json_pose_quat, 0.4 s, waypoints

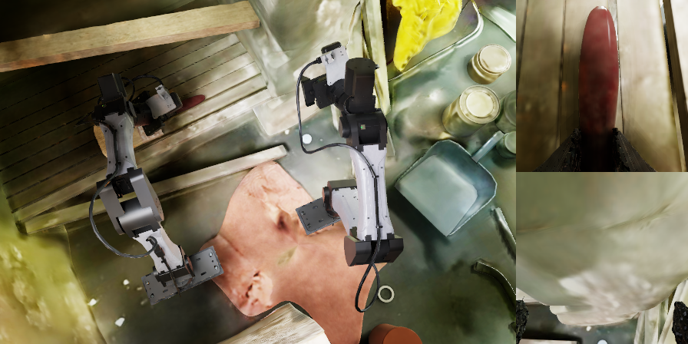R 274 -276 498, 81 -1 -58, -1 -100 1, 94. L 408 85 310, 13 -65 -75, -99 -3 -14, 21. Camera -110 55 1513, 21 -10 -97, -41 -91 0
{"right": {"position": [0.274, -0.276, 0.498], "rotation": [0.004, 0.889, -0.001, 0.458], "gripper": 0.094}, "left": {"position": [0.408, 0.085, 0.310], "rotation": [0.194, 0.656, -0.667, 0.294], "gripper": 0.021}}

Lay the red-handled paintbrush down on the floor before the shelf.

{"left": {"position": [0.317, 0.098, 0.357], "rotation": [0.211, 0.636, -0.680, 0.296], "gripper": 0.000}}
